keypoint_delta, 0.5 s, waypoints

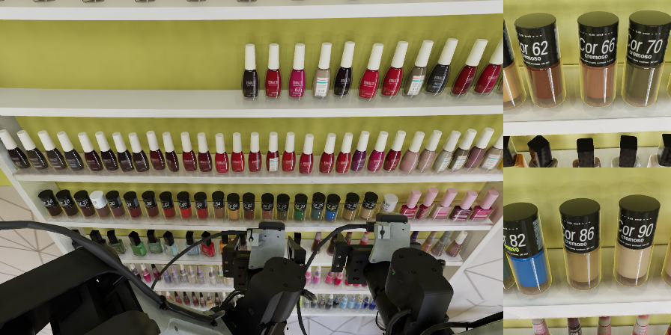R 211 458 344, 3 22 97, 100 0 -3, 97. L 16 468 340, 3 23 97, 100 2 -3, 98. Camera 505, -1 63 77, 100 1 0

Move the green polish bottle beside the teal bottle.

done
